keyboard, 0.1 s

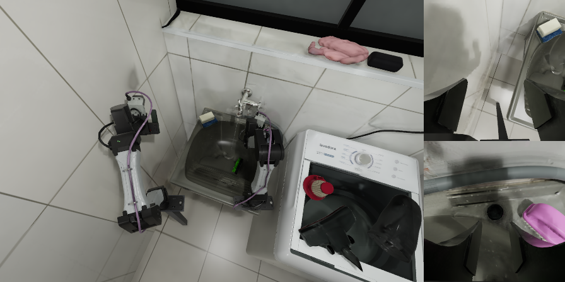R 273 959 633, 43 47 78, 88 -1 -48, 41. L -285 667 471, 2 53 84, 100 -1 -1, 87. Camera 985, 0 87 50, 100 0 0

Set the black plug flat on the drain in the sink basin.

R> d1 f1 w2 x1
